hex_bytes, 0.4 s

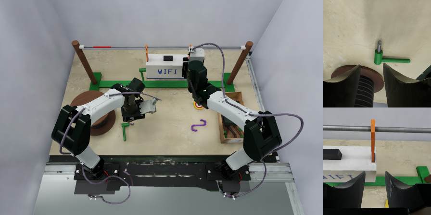R 141 712 614, 1 19 98, 100 -4 -1, 36. L -157 888 425, 11 99 8, 18 6 -98, 43. Camera 957, 1 88 48, 100 -1 0

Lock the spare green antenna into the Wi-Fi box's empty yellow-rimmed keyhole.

7F97FE8067FD7FB7F997780080C84C8087E58097FE
